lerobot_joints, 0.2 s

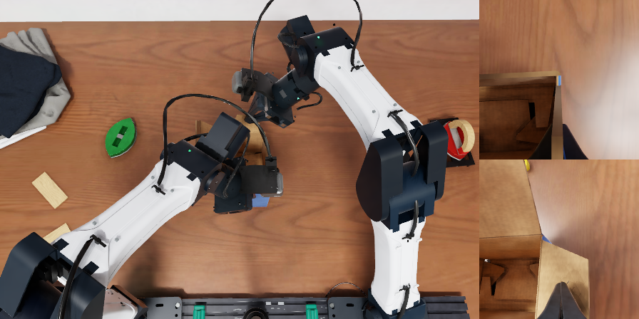R joints 19 131 115 -71 -43 -67, 396 7 131, -18 66 -73, 98 3 -21, 0. L joints -36 92 59 -41 24 51, 234 8 101, -2 -48 -88, -100 -1 3, 2. Camera 61 32 795, 34 0 -94, 0 -100 0
{"right_j1.pos": 19.3, "right_j2.pos": 130.7, "right_j3.pos": 115.0, "right_j4.pos": -70.6, "right_j5.pos": -43.2, "right_j6.pos": -67.1, "right_grip.pos": 0, "left_j1.pos": -35.5, "left_j2.pos": 91.7, "left_j3.pos": 59.0, "left_j4.pos": -41.3, "left_j5.pos": 24.4, "left_j6.pos": 51.5, "left_grip.pos": 3}

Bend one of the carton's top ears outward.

{"right_j1.pos": 18.9, "right_j2.pos": 130.3, "right_j3.pos": 117.2, "right_j4.pos": -73.2, "right_j5.pos": -43.0, "right_j6.pos": -67.0, "right_grip.pos": 0, "left_j1.pos": -35.2, "left_j2.pos": 91.9, "left_j3.pos": 58.8, "left_j4.pos": -41.5, "left_j5.pos": 24.1, "left_j6.pos": 51.3, "left_grip.pos": 23}
